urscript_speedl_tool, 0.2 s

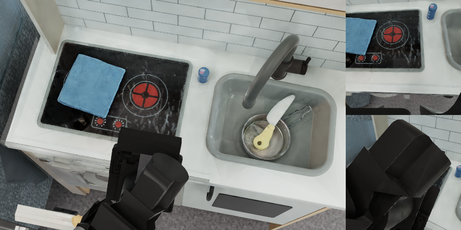R -53 795 149, 4 76 65, 98 9 -16, 60. Camera 905, 0 95 33, 100 0 0

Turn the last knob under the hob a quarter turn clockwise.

speedl(in_tool([0.002, -0.003, 0.002, -0.01, 0.01, 0.02]), a=5)
rq_move(49)
